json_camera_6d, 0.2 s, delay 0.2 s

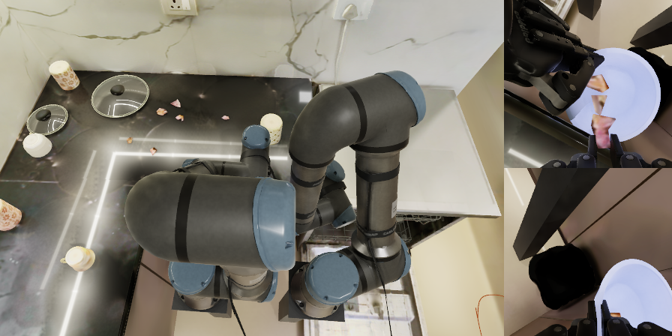R 55 165 1098, -62 51 60, -73 -66 -20, 7. L 10 72 1071, -1 50 87, -89 40 -23, 16. Camera 977, 1 -50 -87
{"right": {"position": [0.055, 0.165, 1.098], "rotation": [-0.292, 0.557, -0.778, -0.727, -0.658, -0.198], "gripper": 0.007}, "left": {"position": [0.010, 0.072, 1.071], "rotation": [0.459, 0.772, -0.440, -0.888, 0.396, -0.232], "gripper": 0.016}}

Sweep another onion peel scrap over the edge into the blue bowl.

{"right": {"position": [0.056, 0.165, 1.098], "rotation": [-0.292, 0.557, -0.777, -0.727, -0.657, -0.198], "gripper": 0.000}, "left": {"position": [0.012, 0.076, 1.068], "rotation": [0.455, 0.774, -0.441, -0.891, 0.392, -0.230], "gripper": 0.017}}
